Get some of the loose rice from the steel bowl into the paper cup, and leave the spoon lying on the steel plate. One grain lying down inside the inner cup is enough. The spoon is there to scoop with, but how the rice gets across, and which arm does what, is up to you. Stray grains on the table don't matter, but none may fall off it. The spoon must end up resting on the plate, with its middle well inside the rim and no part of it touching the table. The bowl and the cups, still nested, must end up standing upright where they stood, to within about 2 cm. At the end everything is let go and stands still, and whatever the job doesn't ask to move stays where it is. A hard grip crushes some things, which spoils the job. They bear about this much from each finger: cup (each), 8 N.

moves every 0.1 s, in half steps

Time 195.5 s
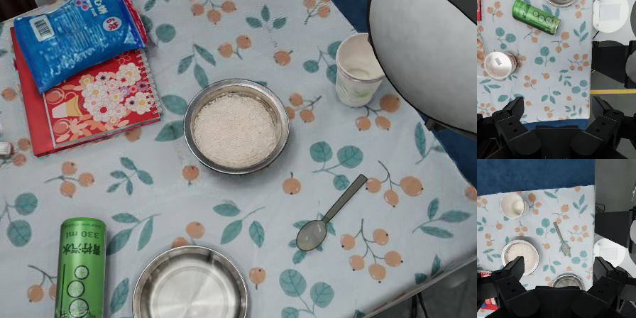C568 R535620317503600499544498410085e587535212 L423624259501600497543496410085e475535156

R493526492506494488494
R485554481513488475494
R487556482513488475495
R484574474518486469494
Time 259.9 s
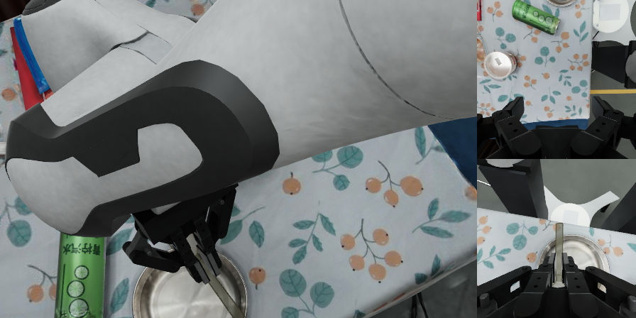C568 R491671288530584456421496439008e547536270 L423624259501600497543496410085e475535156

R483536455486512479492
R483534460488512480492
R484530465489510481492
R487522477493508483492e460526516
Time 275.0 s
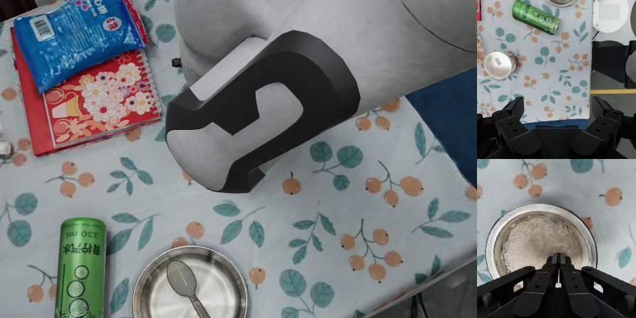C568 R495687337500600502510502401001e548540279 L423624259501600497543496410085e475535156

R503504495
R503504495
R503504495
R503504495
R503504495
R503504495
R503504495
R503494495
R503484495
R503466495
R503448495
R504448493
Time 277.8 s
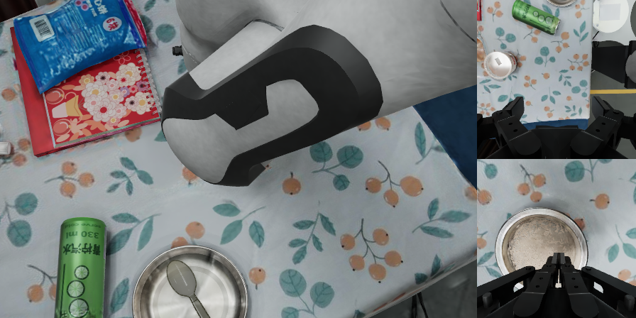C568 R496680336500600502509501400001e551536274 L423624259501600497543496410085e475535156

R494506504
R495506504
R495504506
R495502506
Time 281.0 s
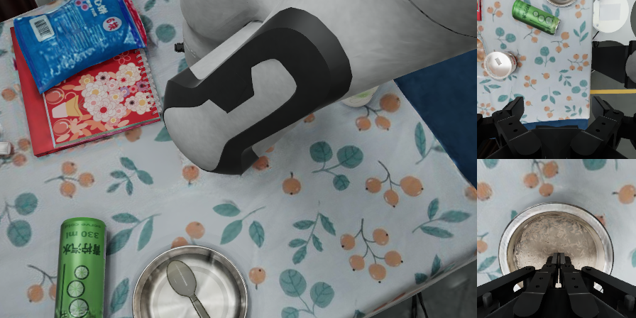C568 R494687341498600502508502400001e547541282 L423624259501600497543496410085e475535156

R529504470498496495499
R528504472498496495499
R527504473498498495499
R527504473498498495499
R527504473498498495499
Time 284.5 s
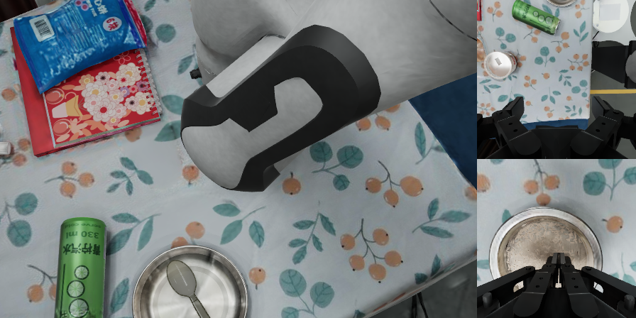C568 R500687336501600499537499407007e550539279 L423624259501600497543496410085e475535156

R484472505503446504512
R483472507503446504500
R483472507503446504510
R483472507503446504506
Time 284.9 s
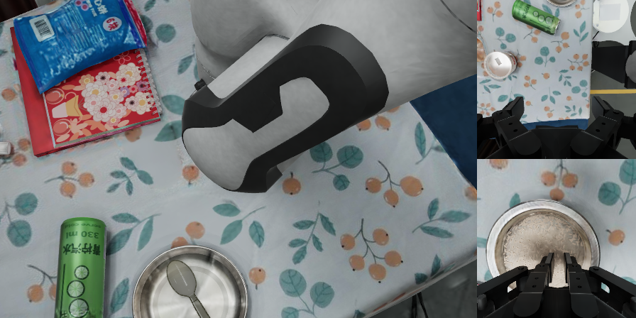C568 R499687335501600498560498420016e551539280 L423624259501600497543496410085e475535156

R483474507504446502511
R483474507504446502506
R484474505503446504511
R481474506503446504505
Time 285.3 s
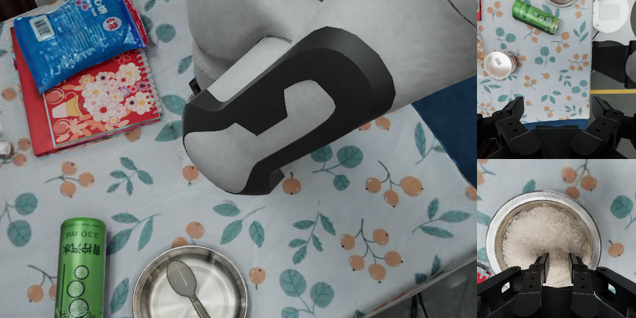C568 R499687333502600498580498440027e552539280 L423624259501600497543496410085e475535156

R485478508503446504505
R486480511504448505500
R485480512504462505500
R484480514504478505500
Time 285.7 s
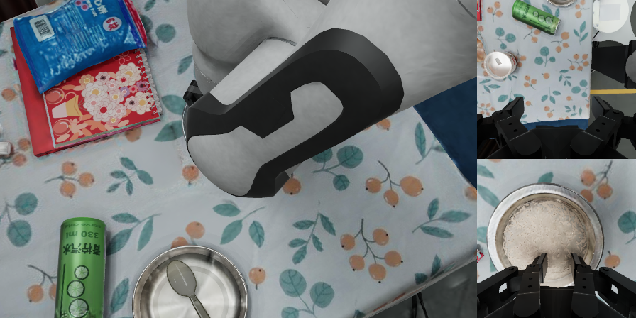C568 R499687333502600498592497460030e553538280 L423624259501600497543496410085e475535156

R483480516504490505500
R481480515504494505500
R481480515504496505500
R481480515504496505500
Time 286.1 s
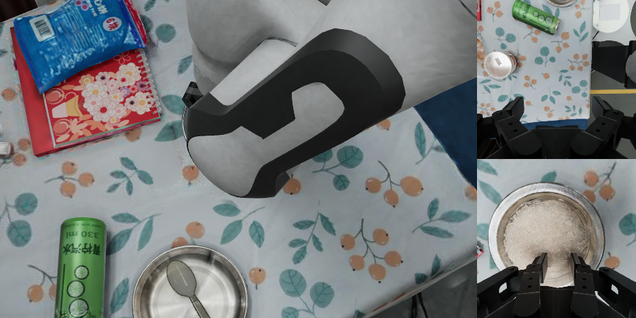C568 R499686333502600498593498463030e553538280 L423624259501600497543496410085e475535156

R483480516504498505500
R487484516
R491490513
R494496508
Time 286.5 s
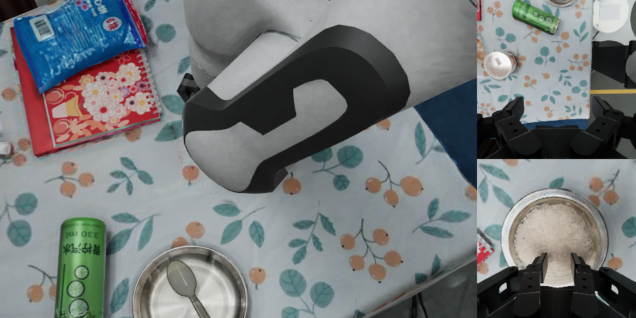C568 R498684334500600500593500463030e554538279 L423624259501600497543496410085e475535156

R496502503
R496504498
R498504499
R498504499
R498504499
R498504499
R498504499
R498504499
R498504499
R498504499
R499510497500498500500
R499514497500496500500
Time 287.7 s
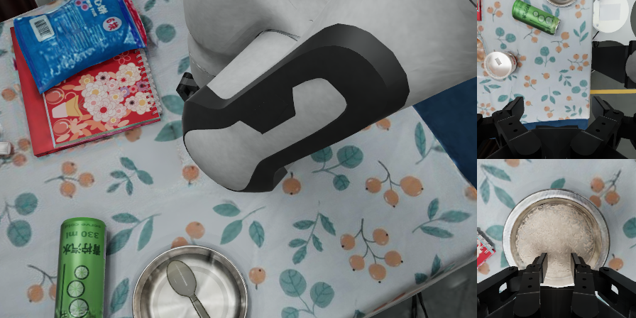C568 R497684334500600500593500463030e553538279 L423624259501600497543496410085e475535156

R502516496
R504516497500494500500
R504514500501494498500
R504510500
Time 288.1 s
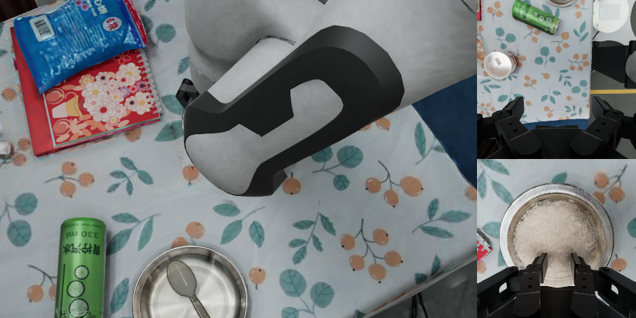C568 R497686334499600499594500465030e553539281 L423624259501600497543496410085e475535156

R505508503
R506508505
R506508505
R506508505
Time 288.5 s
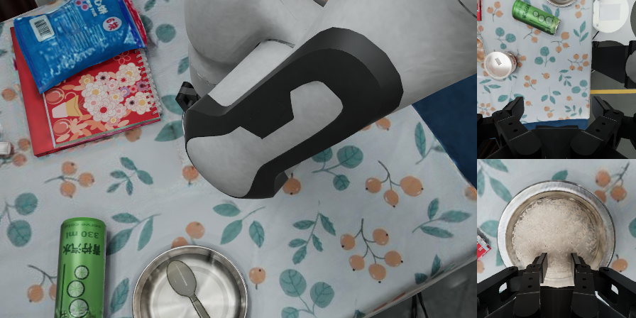C568 R497687333499600499594500466030e553539281 L423624259501600497543496410085e475535156

R506510505
R506512505
R506512505
R506510505
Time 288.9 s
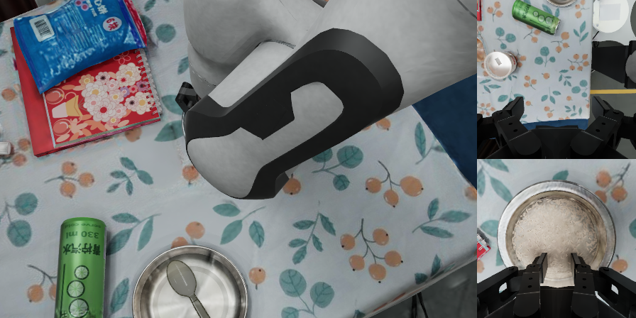C568 R497687333499600499594500466030e553539281 L423624259501600497543496410085e475535156

R506510505
R506510505
R507510504
R505510503
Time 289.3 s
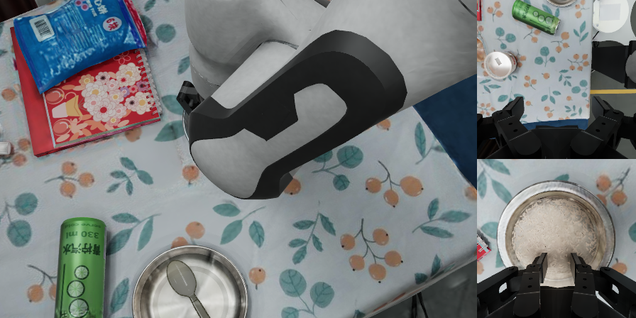C568 R498687334500600500595500467030e553539282 L423624259501600497543496410085e475535156

R503510499
R501508498
R499506497
R499506497
